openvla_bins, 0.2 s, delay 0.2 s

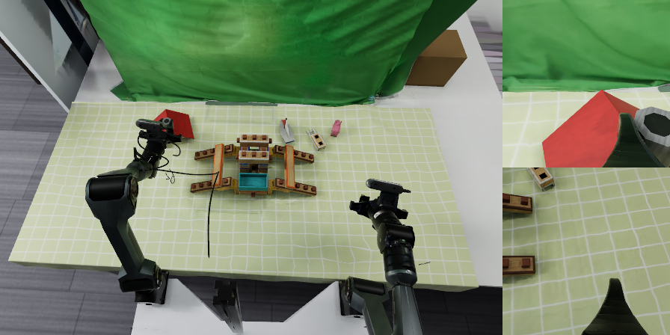R 347 94 860, 14 -24 96, 98 16 -11, 44. L -299 -160 1064, 12 -74 66, 99 11 -6, 32. Camera 977, 0 -46 -89

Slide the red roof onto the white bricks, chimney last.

128 128 128 128 128 128 117 160 121 107 140 130 133 0
